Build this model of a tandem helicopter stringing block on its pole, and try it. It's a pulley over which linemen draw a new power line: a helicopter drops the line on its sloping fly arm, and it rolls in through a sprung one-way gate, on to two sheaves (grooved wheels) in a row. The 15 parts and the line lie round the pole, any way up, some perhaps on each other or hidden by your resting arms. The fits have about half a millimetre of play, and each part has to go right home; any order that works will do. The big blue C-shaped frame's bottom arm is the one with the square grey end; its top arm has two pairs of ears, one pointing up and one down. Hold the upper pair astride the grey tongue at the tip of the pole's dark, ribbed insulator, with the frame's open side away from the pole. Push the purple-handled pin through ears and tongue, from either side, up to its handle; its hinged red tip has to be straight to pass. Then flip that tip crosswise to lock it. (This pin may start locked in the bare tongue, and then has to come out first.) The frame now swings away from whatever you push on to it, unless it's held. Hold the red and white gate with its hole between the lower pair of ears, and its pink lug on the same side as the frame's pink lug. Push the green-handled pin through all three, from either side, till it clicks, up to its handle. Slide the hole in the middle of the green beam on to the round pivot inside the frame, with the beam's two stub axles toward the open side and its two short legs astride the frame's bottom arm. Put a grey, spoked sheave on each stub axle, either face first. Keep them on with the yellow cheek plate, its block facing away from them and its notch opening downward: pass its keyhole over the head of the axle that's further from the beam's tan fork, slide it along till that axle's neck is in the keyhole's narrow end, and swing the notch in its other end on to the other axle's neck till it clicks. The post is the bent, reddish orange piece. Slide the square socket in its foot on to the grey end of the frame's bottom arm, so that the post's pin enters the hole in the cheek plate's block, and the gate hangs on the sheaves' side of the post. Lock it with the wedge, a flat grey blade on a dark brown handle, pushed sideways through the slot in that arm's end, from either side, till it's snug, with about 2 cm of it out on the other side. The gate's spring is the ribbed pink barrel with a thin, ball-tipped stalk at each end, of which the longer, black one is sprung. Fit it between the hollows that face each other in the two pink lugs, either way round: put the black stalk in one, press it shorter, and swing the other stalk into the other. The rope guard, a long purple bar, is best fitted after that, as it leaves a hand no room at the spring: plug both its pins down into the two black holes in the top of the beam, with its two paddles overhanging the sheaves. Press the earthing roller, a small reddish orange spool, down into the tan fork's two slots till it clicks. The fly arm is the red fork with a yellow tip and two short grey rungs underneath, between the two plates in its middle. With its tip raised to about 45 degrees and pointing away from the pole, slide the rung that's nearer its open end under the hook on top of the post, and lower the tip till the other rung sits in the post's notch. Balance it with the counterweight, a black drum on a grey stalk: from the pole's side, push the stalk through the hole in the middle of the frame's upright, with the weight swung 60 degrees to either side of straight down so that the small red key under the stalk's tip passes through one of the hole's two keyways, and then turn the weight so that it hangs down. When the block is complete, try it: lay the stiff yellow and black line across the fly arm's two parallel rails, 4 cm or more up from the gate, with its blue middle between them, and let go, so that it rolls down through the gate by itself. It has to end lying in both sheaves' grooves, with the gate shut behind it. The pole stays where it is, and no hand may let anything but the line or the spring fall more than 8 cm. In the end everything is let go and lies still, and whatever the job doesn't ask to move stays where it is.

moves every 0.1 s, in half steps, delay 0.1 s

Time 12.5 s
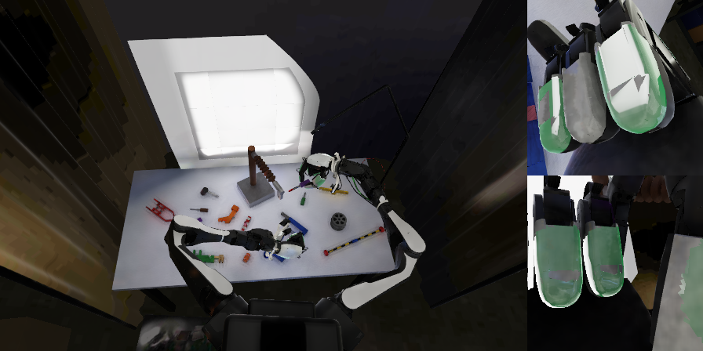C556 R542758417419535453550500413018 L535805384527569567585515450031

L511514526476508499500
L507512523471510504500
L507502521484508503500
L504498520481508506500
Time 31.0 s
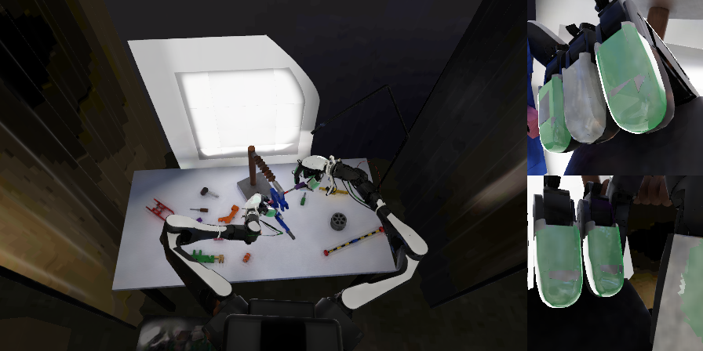C556 R537758414418536455549502413018 L513794409586534538453527584016

R498506496
R496504495
R496500495
R497496497
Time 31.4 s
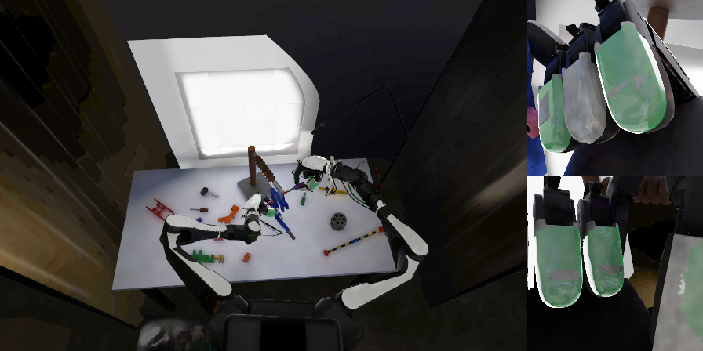C556 R536758414418536456548503412018 L513794409586534538453527584016

R499496498
R499496498
R497496497
R497496497
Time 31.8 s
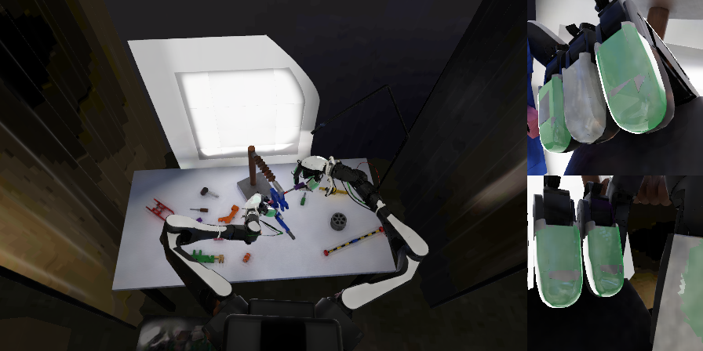C556 R536757414418536456548502412018 L513795409586534538453527584016

R497500497
R497504499
R495506498
R492506497
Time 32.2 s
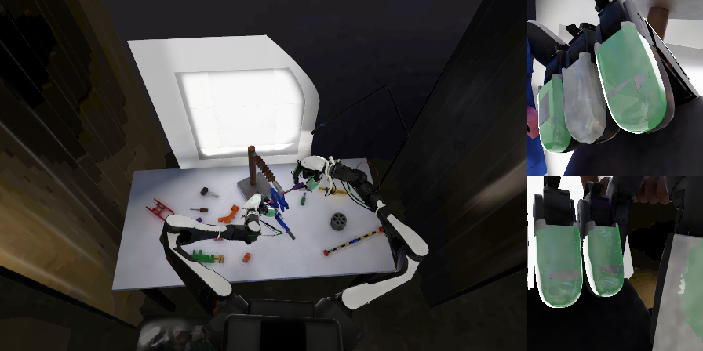C556 R536757414418536456548502412018 L513795409586534538453527584016

R494504496
R497502497
hold
hold
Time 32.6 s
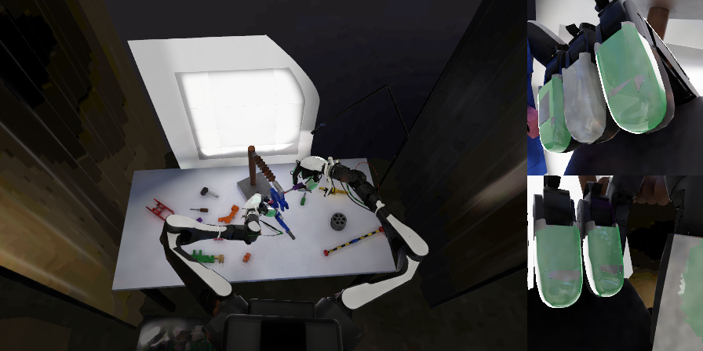C556 R535757413418536456548503412018 L513795409586534538453527584016

hold
R496504495
R494506492500496500490
R489502489503496497490
R487496490503498492490
R486498493502494495490
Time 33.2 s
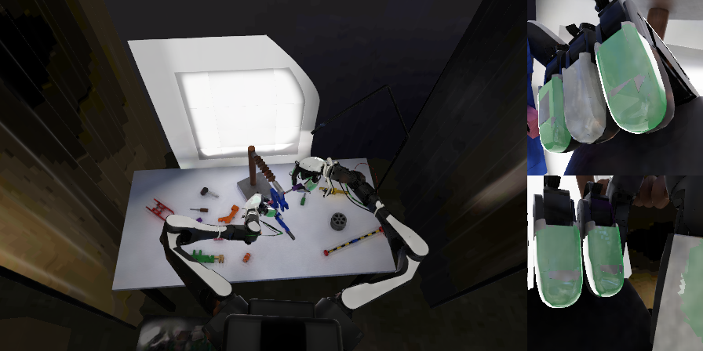C556 R534758413418537456548503412018 L513795409586534537453527584016

R484502494500488500490
R485504491497494503490
R486504488496502502490
R492502492
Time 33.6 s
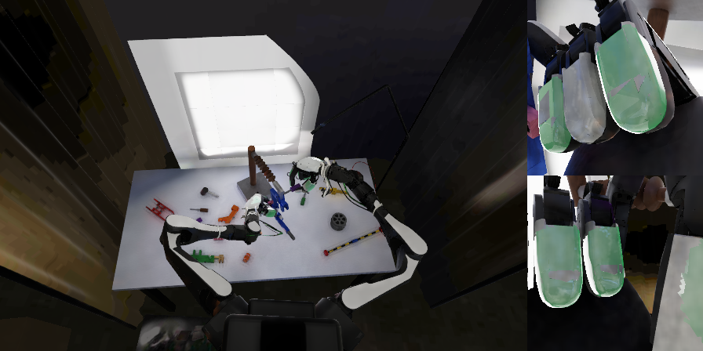C556 R532758412420538454551503414018 L513795408586534537453527584016

R498500494
hold
hold
hold
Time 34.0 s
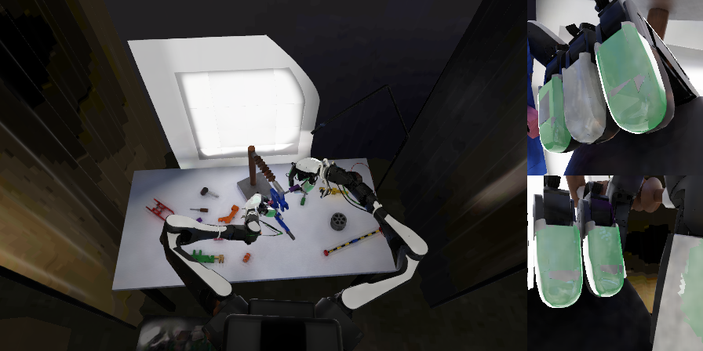C556 R531758411419538455550503413018 L513795408586534537453527584016

R498502494498504501490
R494502492497506503490
R492498492502502499490
R490494491504500494490
R486496493503494497490
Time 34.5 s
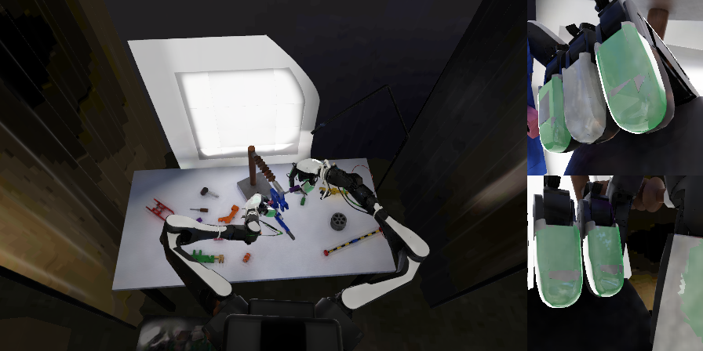C556 R531758411418538458546503411018 L513795409586534537453527584016

R484500494499488503490
R484502494495496504490
R485502489494502502490
R486500488
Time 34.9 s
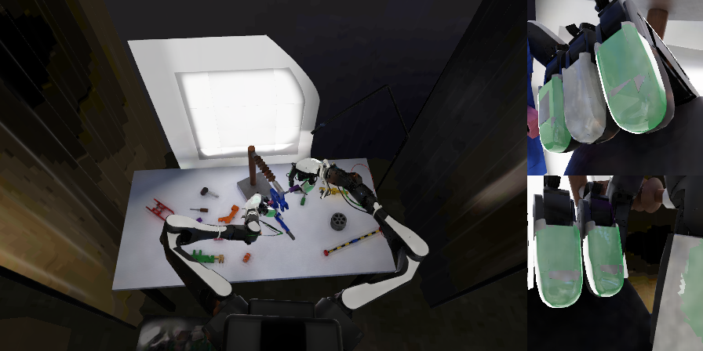C556 R531758411418538457548503412018 L513795408586535537453527584016

R485500489
R488500492
R491500493
R491500495
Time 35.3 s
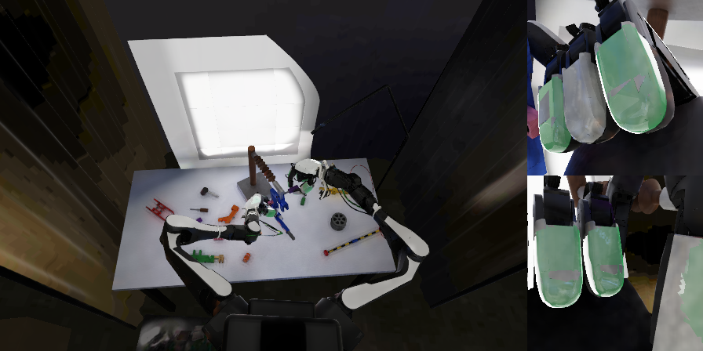C556 R530758410418538457548503412018 L513795409586535537453527584016

R491498495
R491500495
R494500496
R496500495
R497498497
R497498497
R497500497
R497500497
R497498497
R497500497
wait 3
R503498501
R509498505
R509498505
R508498503
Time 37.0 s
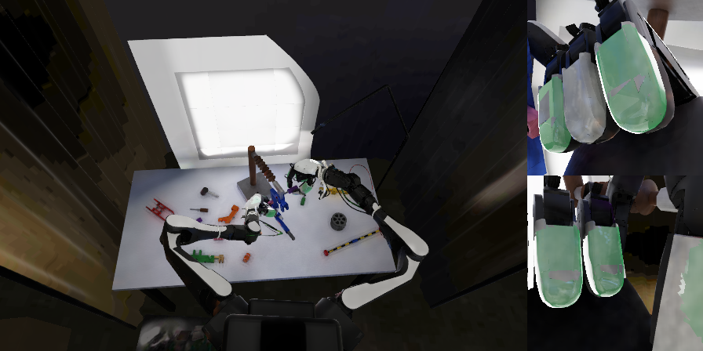C556 R529758410419539456549503413018 L513795408586534537453527584015

R508500503
R508500503
R508500503
R508500503
R508502503
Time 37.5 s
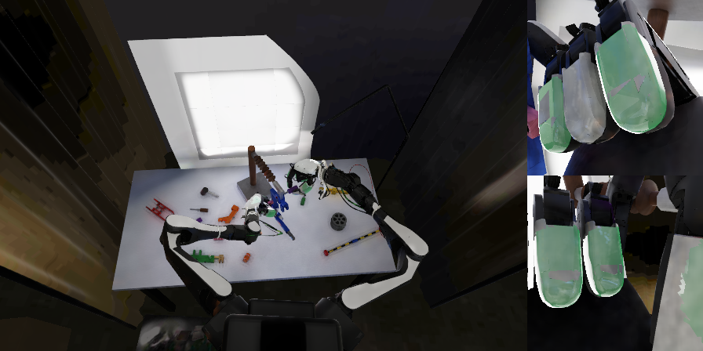C556 R529758410419538456549503413018 L513795408586534537453527584015

R508502503
R508502503
R508502503
R507502501
R505502502
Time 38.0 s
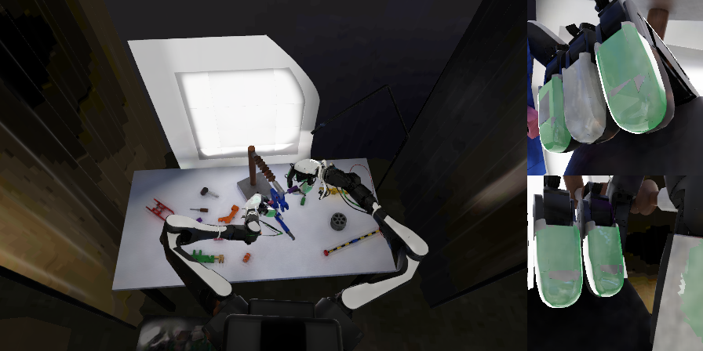C556 R529758410419538456549502413018 L513795408586534537453527584015

R503502503
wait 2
R496500500
R488498497500496500490
R489498494500500500490
R490498491500506500490
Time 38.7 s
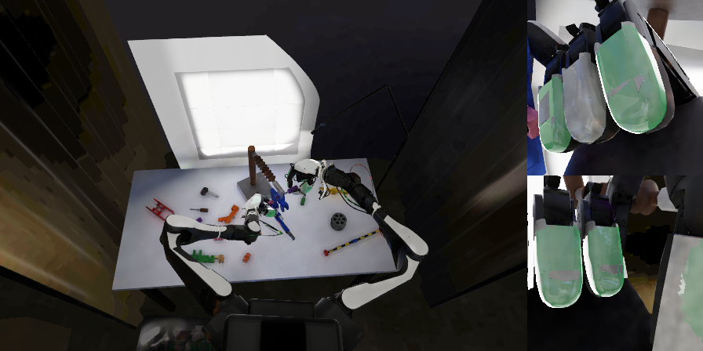C556 R529758410419537456548502413018 L513795409586534537453527584015

R489496489503506497490
R486492488507504495490
R481490491508498492490
R477490492508492492490
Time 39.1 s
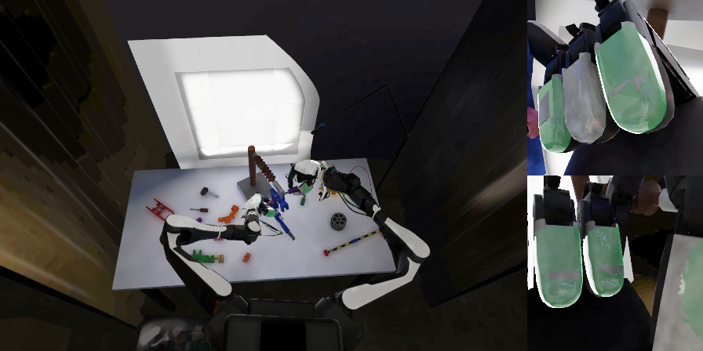C556 R530757409418541461544501410018 L513795409586534537453527584015

R475492493503488497490
R475494493501486502490
R474496494497488508490
R473498492492490512490
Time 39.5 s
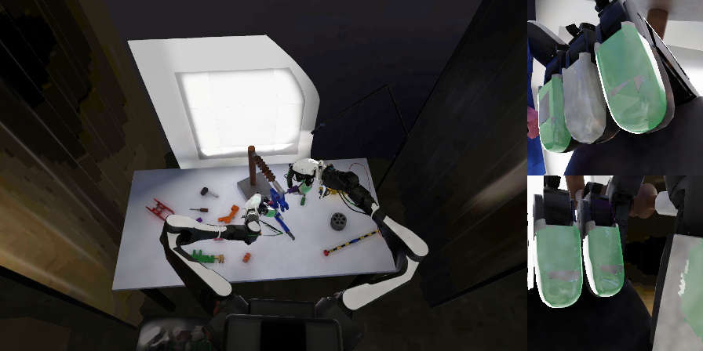C556 R529757410422546458549503413018 L513795408586534537453527584015

R473496487493498509490
R474496485494506507490
R477494486
R484494492
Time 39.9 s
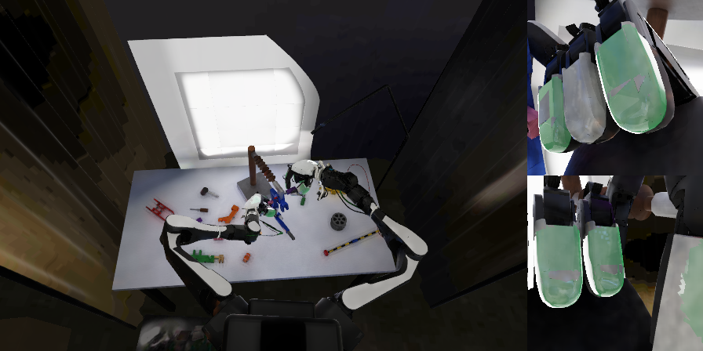C556 R528758409420542457548501412018 L513795409586535537453527584015

R487494495
R487494495
R487494495
R487494495
R489494494
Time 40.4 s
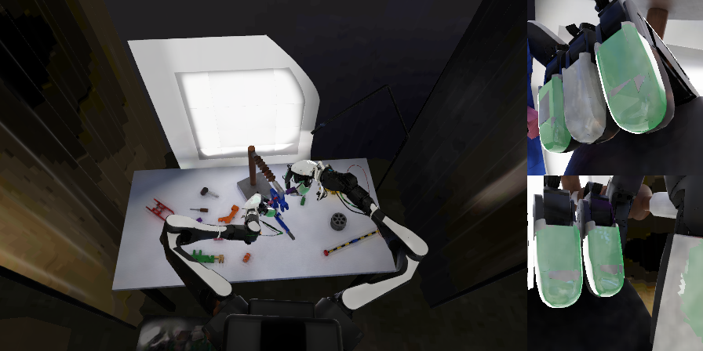C556 R527758408420542458547502412018 L513795409586535537453527584015

R490494496
R491496495
R494498496
R495498498
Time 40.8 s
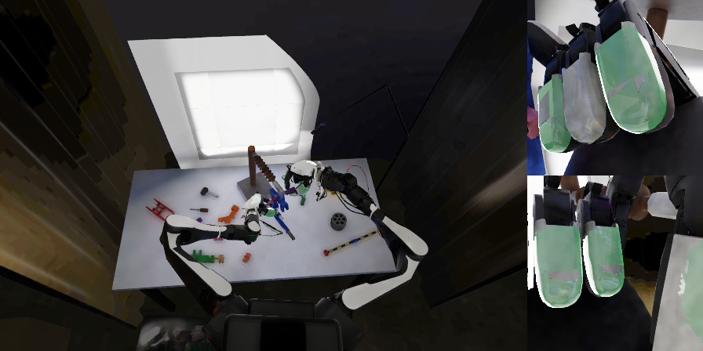C556 R527758408420542457548502412018 L513795409586535538453527584015

R495498498
R494498496
R495498498
R495498498
R497500497
R497500497
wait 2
R492498497
R487496495502498499490
R484496494
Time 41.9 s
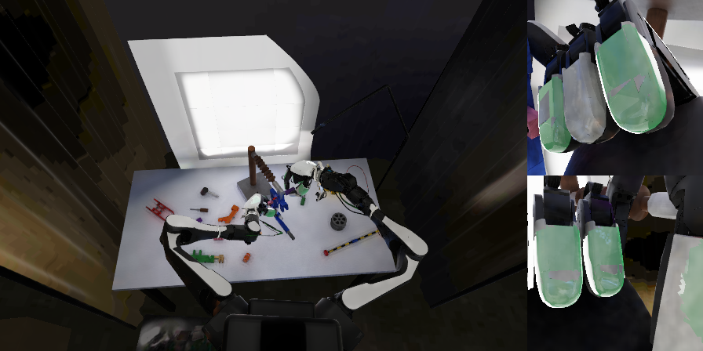C556 R526758408420541457547501412018 L513795409586535538453527584015

R482496493502496499490
R478496490
R484496494502496499490
R493496499
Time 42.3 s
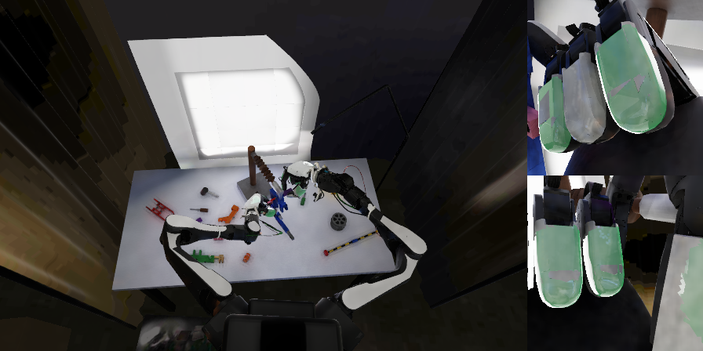C556 R524758406421542456549501413017 L512795409586535538453527584015

R497496499
R497496499
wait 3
L500498500501500502529
L500500500501500502529
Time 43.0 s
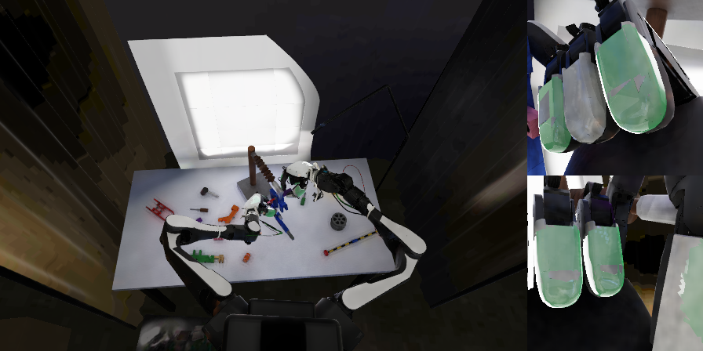C556 R523758406421543456550502413017 L512795409586535538452526584016

L500500500500500500522
L495514493494500502513
L493514494497500503509
L496508495499500503507
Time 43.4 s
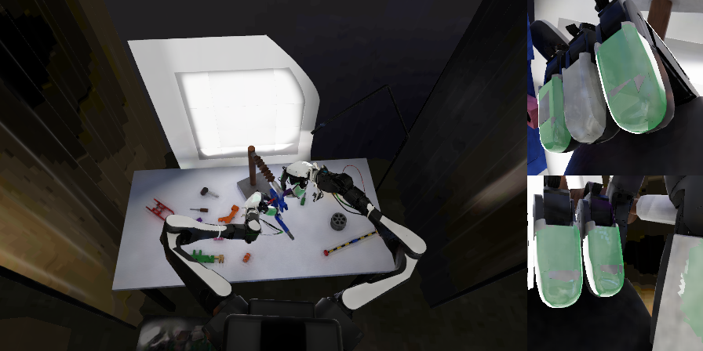C556 R523758406421543456550502413017 L513793410586533539453525584033

L498506496498500501505
L500502500498500501505
hold
hold
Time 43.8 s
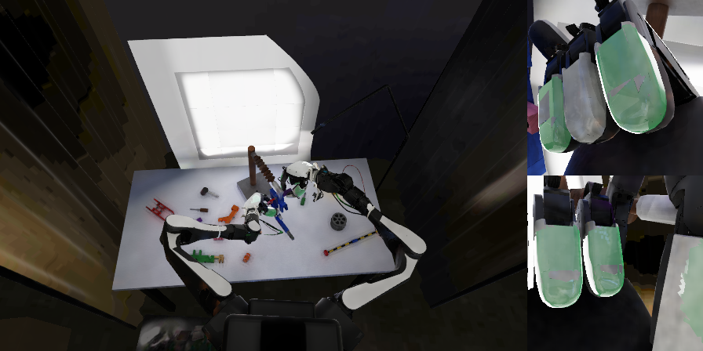C556 R523758406421543456550502413017 L513794409586534538452526584035

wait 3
L477492488
L455482476
L447464457497494493500
L452452442493486483500
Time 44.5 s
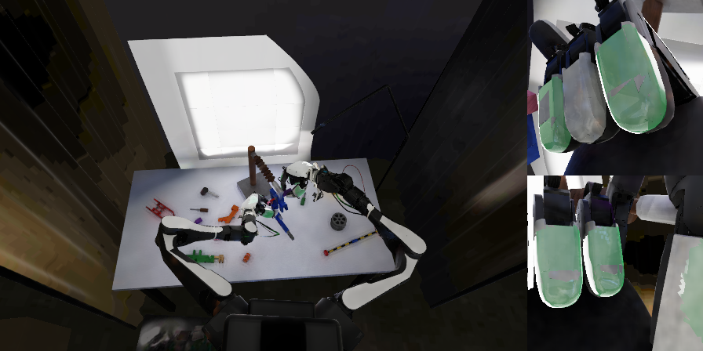C556 R523758406421543456550502413017 L509792407586533538453527584035

L471448441489480479493
L483450449486474478493
L487452473489470474489
L486454488492470475490
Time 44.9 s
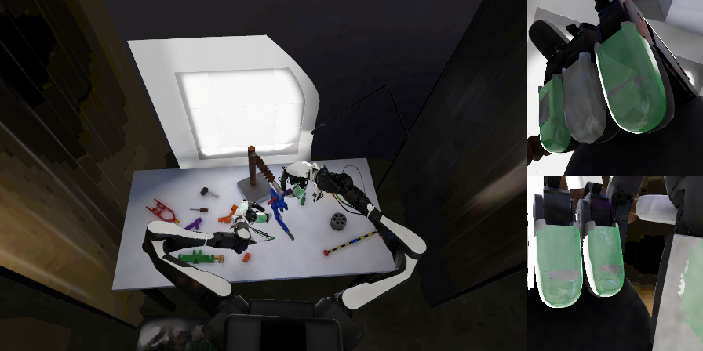C556 R523758406421543456550502413017 L503783397584524549445542573032

L480462504491470478487
L478462516493468477491
L480464526494470474488
L483466531493470473491
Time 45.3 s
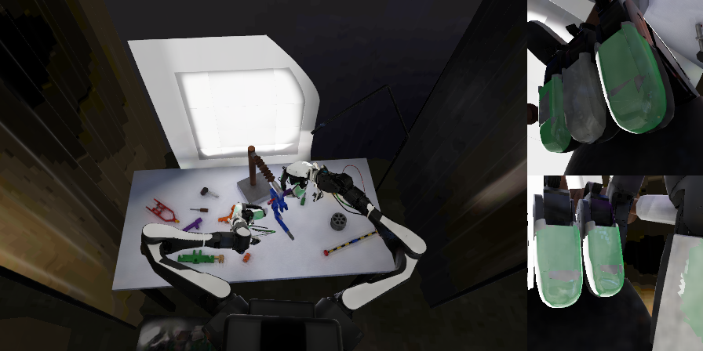C556 R523758406421543456550502413017 L500776398574514565440556557018

L487468531492472471492
L493468529492474471500
L499470524491476469492
L504472520490478467494
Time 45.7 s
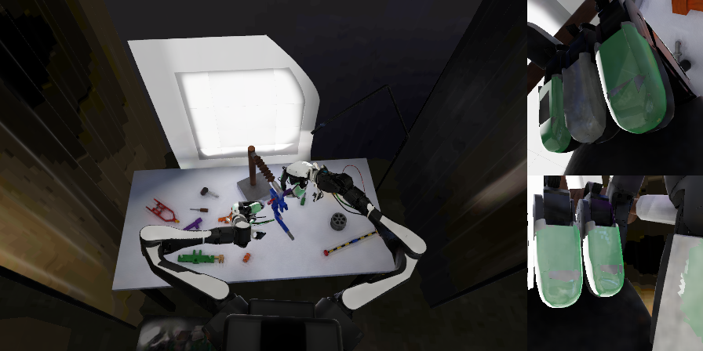C556 R523758406421543456550502413017 L498770402563505577444572541005

L510474513490480467500
L513474510490482465500
L522474500488486466500
L524474496487486464500
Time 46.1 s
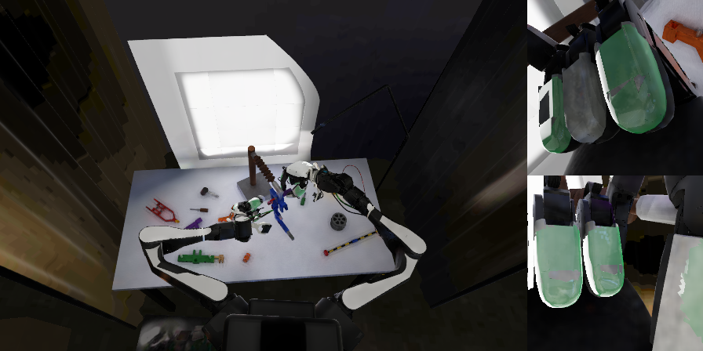C556 R523758406421543456550502413017 L499766404551498586458586527000

L528476488487486464500
L531478480485488465500
L536482472483490466500
L539482464483492466500
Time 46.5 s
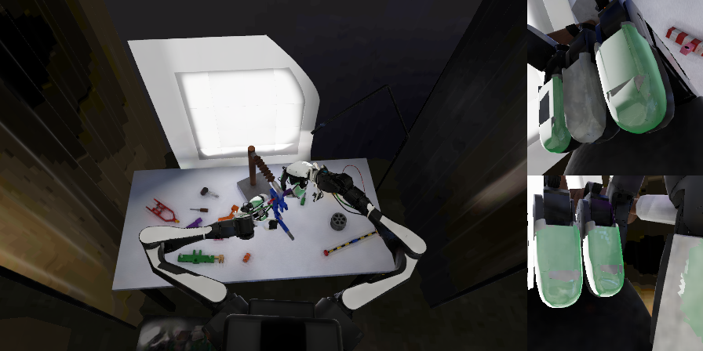C556 R523758406421543456550502413017 L503762403539496592478597513000

L541486452482494467500
L542488445480494467500
L526492469488500481500
L507494497498504494500
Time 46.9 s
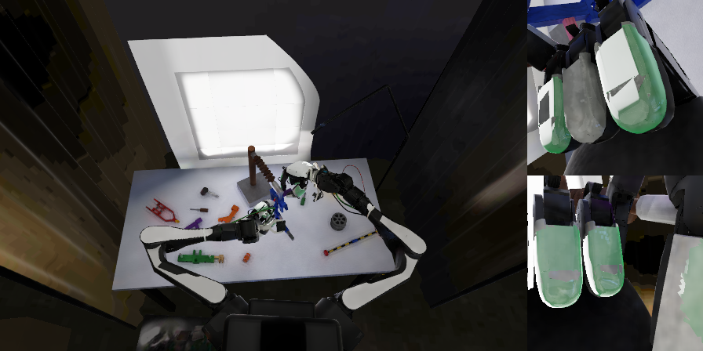C556 R523758406421543456550502413017 L510760395533500594500600500000

L491496515
L486498519
L485500517
L487498516
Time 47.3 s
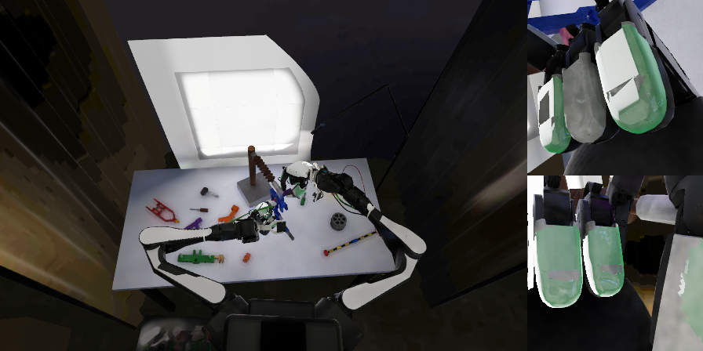C556 R523758406421543456550502413017 L510760395536501593501600499000

L484498520
L483496522
L483496527502494499500
L485496530502494499500
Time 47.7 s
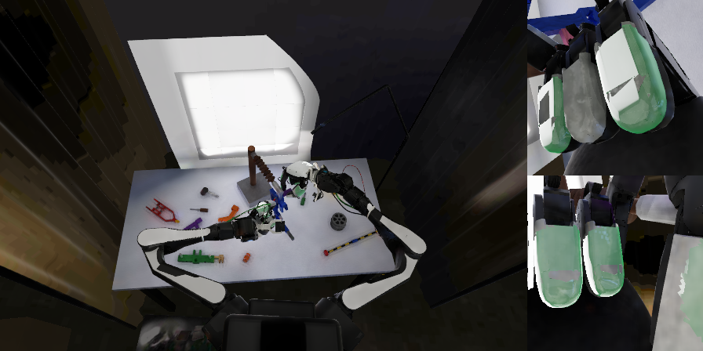C556 R523758406421543456550502413017 L510760395538502593501600498000

L484496533504494500500
L484494539504492500500
L486494543504492500500
L486494549506490500500
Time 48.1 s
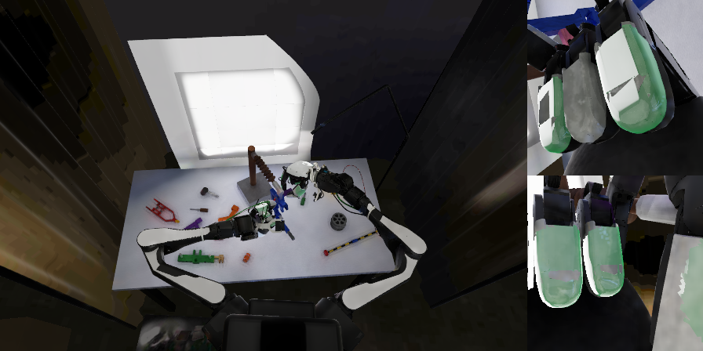C556 R524758407422544456550502413017 L510760395539503592501600497000

R495500498 L486494554506488500500
R491500495 L485494556507488501500
R488500492 L474494537507488501500
R482500488 L465494519507488501500
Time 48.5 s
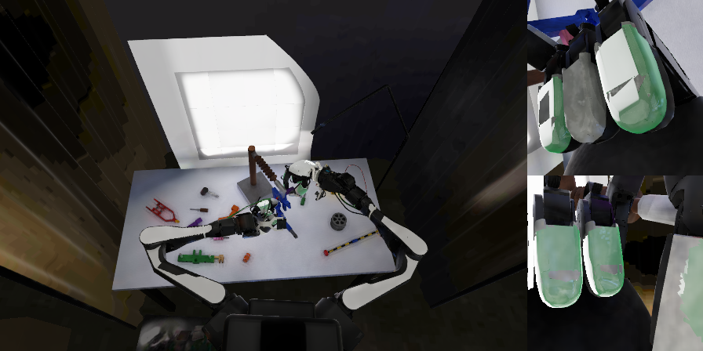C556 R526758408421545458548503412017 L512760397540503592502600496000

R481500486497496503490 L461496510507488501500
R482500488 L465496510505488502500
R487500490 L480498498503494501500
R494500496 L492498486
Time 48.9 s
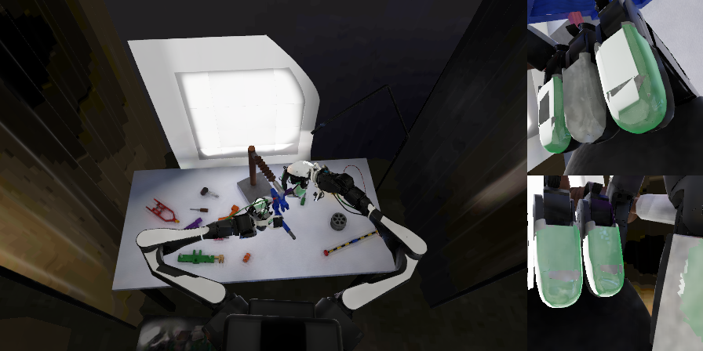C556 R524758407421544457549503413017 L507759399534500594501600499000

R496502500 L493498483
R497502499 L493500483
L493500483
L494500485
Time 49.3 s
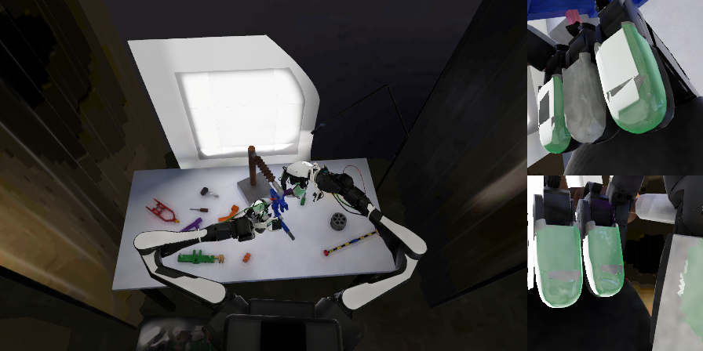C556 R523757406421543456550502413017 L506759396534500594502600500000

L495500489
L496500495
L497500497
hold
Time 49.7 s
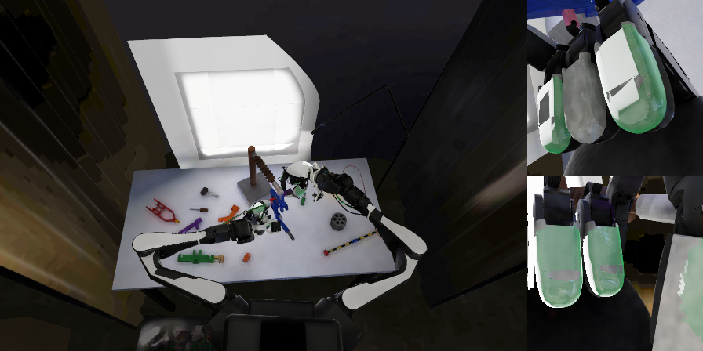C556 R523757406421543456550502413017 L505759395534500594502600500000

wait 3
L523502497
L549502492503502501500
L544502497503506501500
L521502504500506500500
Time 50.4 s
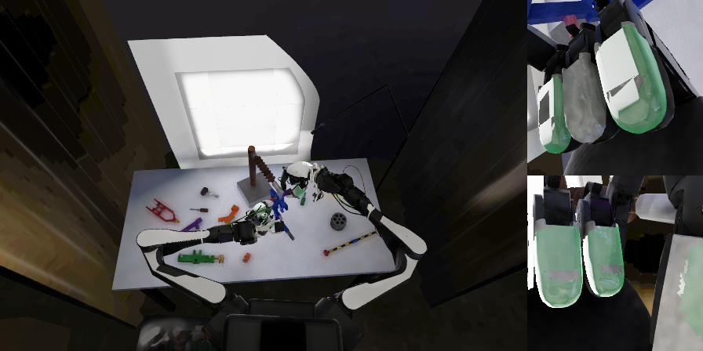C556 R523757406421543456550502413017 L509759394533499594502600501000

L495500515
L491500519
L489500515
L489500515
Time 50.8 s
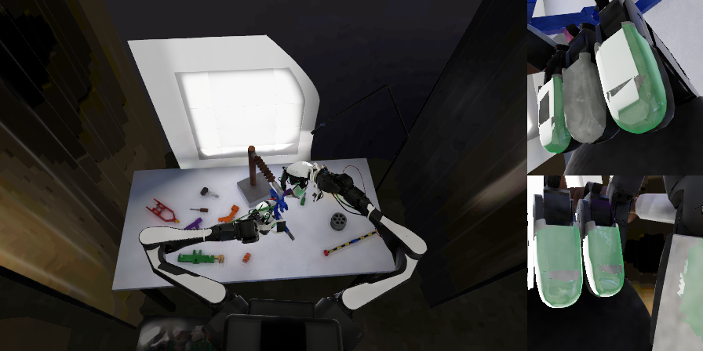C556 R523757406421543456550502413017 L510759395535499594501600501000

L488500514
L488500514
L493500514
L497500514
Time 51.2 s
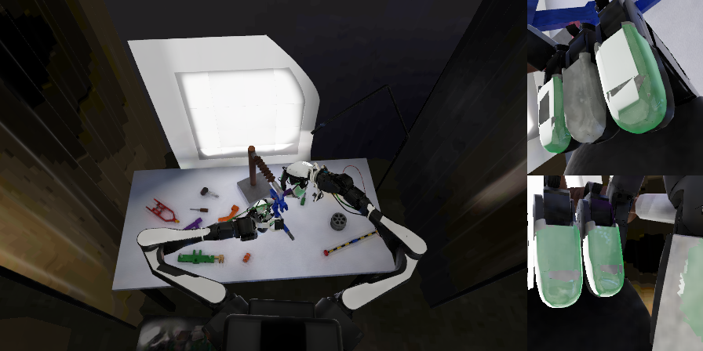C556 R523757406421543456550502413017 L508759397535499594501600501000

L498500516
L498500516
L501498517
L505500517
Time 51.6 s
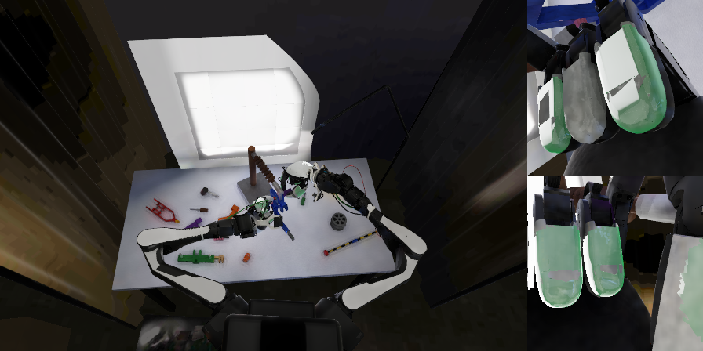C556 R523757406421543456550502413017 L508759400534499594501600501000

L508500518
L509500520
L499502498
L491502480
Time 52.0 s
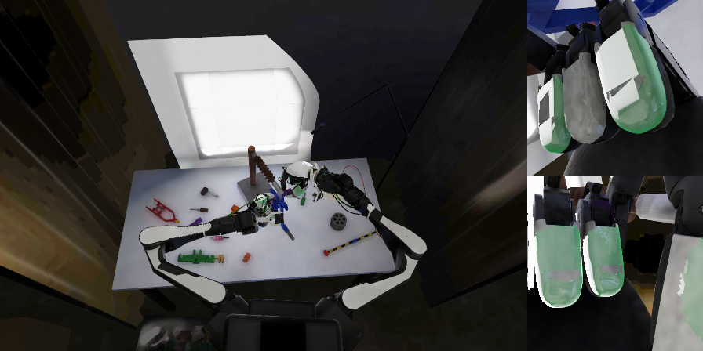C556 R523757406421543456550502413017 L508759403534499594501600501000

L488502472
L491502480
L493502483
L493502483
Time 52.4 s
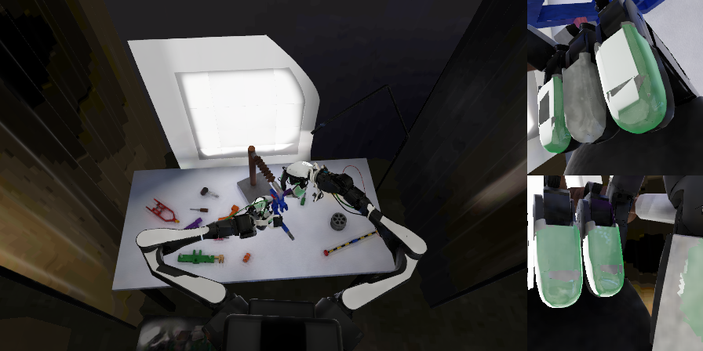C556 R523757406421543456550502413017 L507759399534499594502600501000

L493502483
L493502483
L494500485
L493502483
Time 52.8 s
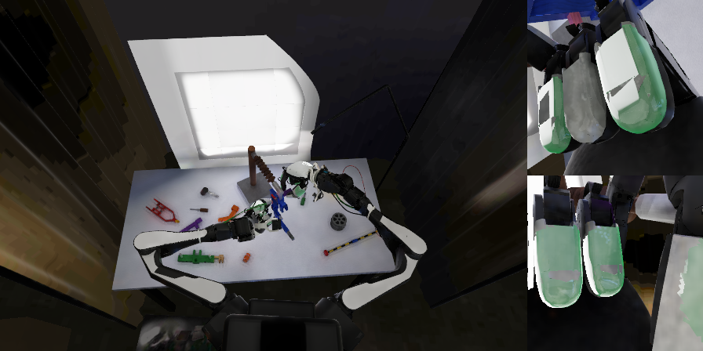C556 R523757406421543456550502413017 L506759396534499594502600501000

L495502489
L498502494
hold
hold
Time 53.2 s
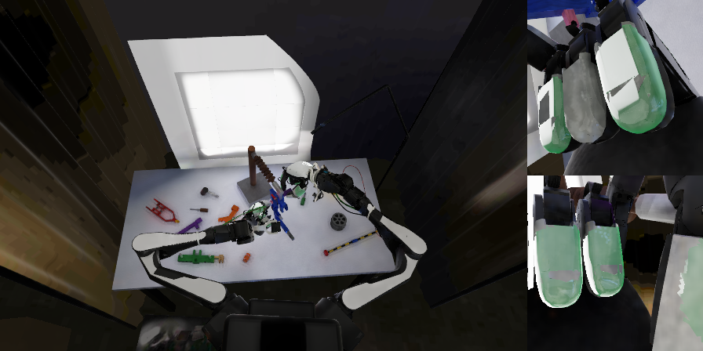C556 R523757406421543456550502413017 L505759395534499594502600501000

hold
R500500500500500500529
R500500500500500500529
R500500500500500500522
R523514514504502490513
R521510513501504493509
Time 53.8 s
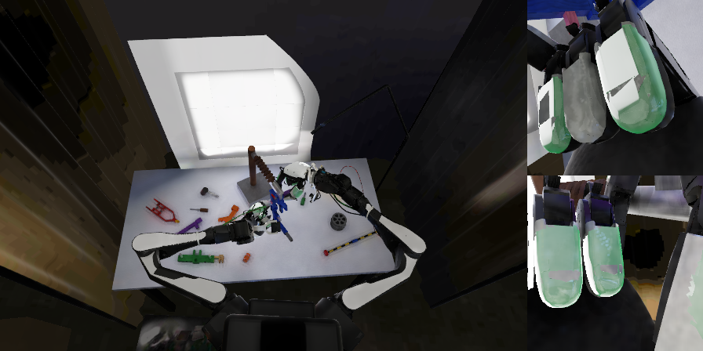C556 R520756404421540454551503414032 L505759395534499594502600501000

R517508510500504496507
R514504507501502497506
R511502506501502497505
R506502504
